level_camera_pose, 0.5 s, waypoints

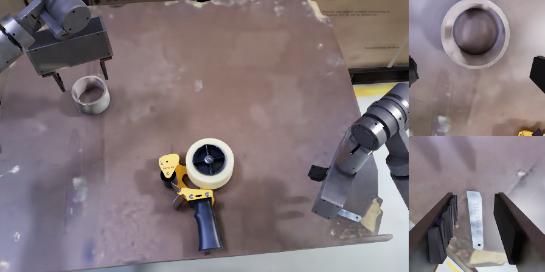R 266 982 354, 0 100 1, 45 0 89, 30. L -282 921 617, 1 100 -1, 95 -1 32, 95. Camera 1038, 0 89 45, 100 0 0
R567746339500600501545500589030 L430730404501600499595499532095

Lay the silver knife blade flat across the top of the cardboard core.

R570747338501600500540500592029 L430730404501600499595499532096
